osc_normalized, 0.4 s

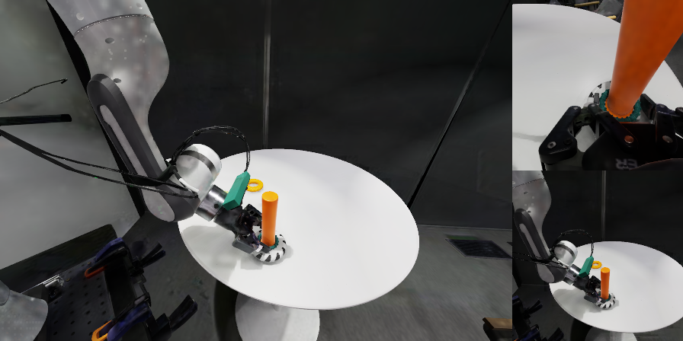R 513 -199 36, 48 -66 -58, -81 -59 0, 65. Camera 251 -420 454, 60 63 -49, 72 -70 -1

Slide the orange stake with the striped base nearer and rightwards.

[-0.009, 0.003, -0.006, 0.006, 0.004, 0.000, -0.99]
